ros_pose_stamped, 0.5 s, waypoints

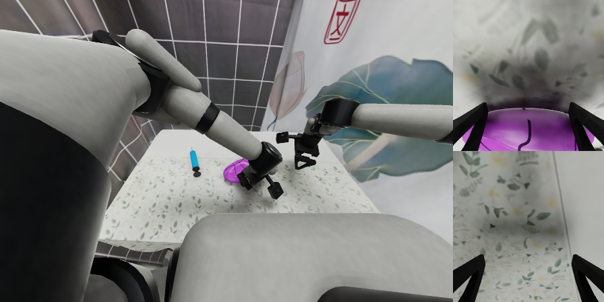R 402 -227 84, 0 0 -100, 94 -34 0, 89. L 349 -33 21, 21 17 -96, -62 79 0, 83. Base. Camera 65 62 484, 69 1 -72, 0 -100 -1
right_pose: {position: {x: 0.4023, y: -0.2274, z: 0.0836}, orientation: {x: -0.819, y: -0.574, z: 0.000, w: 0.000}}
right_gripper: {position: 0.0890}
left_pose: {position: {x: 0.3492, y: -0.0325, z: 0.0214}, orientation: {x: -0.323, y: 0.937, z: 0.045, w: 0.127}}
left_gripper: {position: 0.0834}
base: {forward: 0.0000, left: 0.0000, turn_left: 0.000}

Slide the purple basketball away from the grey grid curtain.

right_pose: {position: {x: 0.4023, y: -0.2274, z: 0.0837}, orientation: {x: -0.818, y: -0.575, z: -0.001, w: -0.001}}
left_pose: {position: {x: 0.3916, y: 0.0029, z: 0.0220}, orientation: {x: -0.326, y: 0.935, z: 0.046, w: 0.129}}
base: {forward: -0.0001, left: 0.0000, turn_left: 0.000}
